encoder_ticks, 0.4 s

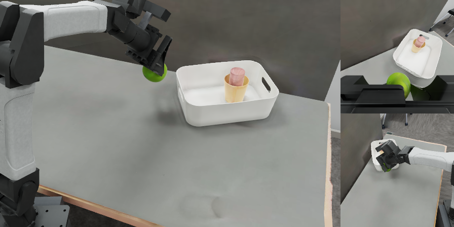R joints -34 108 91 -30 12 12, 292 392 151, 55 45 -71, 64 -77 1, 64. Camera 313 -457 688, 3 77 -64, 100 -3 0
1665,3273,3086,1707,2183,2183,64

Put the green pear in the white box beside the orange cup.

1565,3506,3444,1549,2286,2302,45
